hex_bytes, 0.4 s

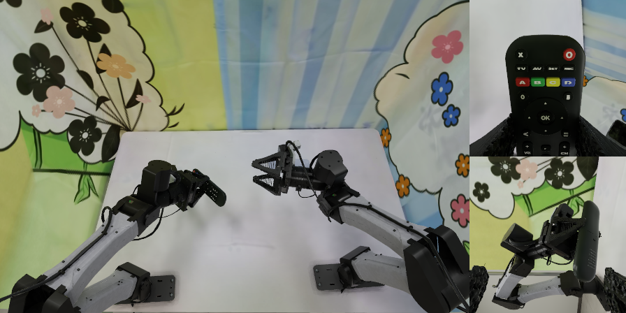R 45 653 343, -98 4 18, 5 100 2, 94. L -113 741 348, 63 59 51, 30 -78 54, 47. Camera 898, -2 86 52, 100 3 0

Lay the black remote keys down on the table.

7FF8007FA7FF7F67FA0007659A98B452F65B97A9E6
